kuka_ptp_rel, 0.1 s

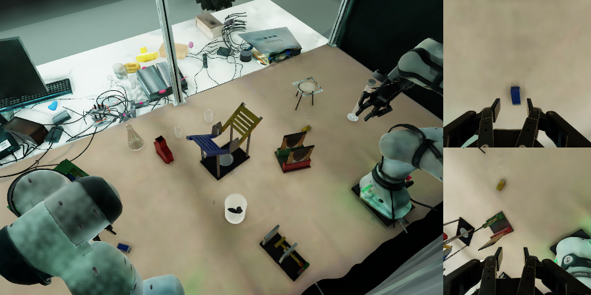R joints -24 -64 -6 -169 20 99 15, 227 -535 294, 11 40 -91, -70 -61 -36, 40. L joints -11 8 25 -145 -17 128 -13, 345 589 73, -33 -28 -90, 67 -75 0, 51. Camera -189 381 1154, 52 -29 -80, -49 -87 0

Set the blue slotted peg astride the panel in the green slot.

R: GRIP(39.8)
L: GRIP(49.9)
